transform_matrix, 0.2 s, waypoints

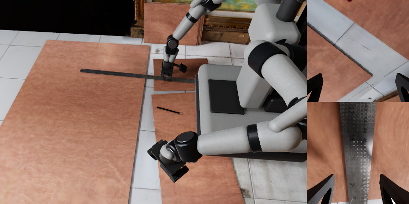R 371 -276 28, 10 -1 -99, 5 100 0, 55. L 344 412 294, 5 1 -100, -70 72 -3, 89. Camera 362 754 1110, 5 -61 -79, -100 -8 0
right matrix: -0.993 0.049 0.105 0.371 0.048 0.999 -0.010 -0.276 -0.105 -0.005 -0.994 0.028; gripper: 0.055
left matrix: -0.714 -0.699 0.048 0.344 -0.699 0.715 0.009 0.412 -0.040 -0.027 -0.999 0.294; gripper: 0.089

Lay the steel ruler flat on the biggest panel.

right matrix: -0.993 0.045 0.108 0.372 0.044 0.999 -0.009 -0.275 -0.108 -0.005 -0.994 0.021; gripper: 0.056
left matrix: -0.713 -0.700 0.047 0.344 -0.700 0.714 0.008 0.412 -0.039 -0.027 -0.999 0.294
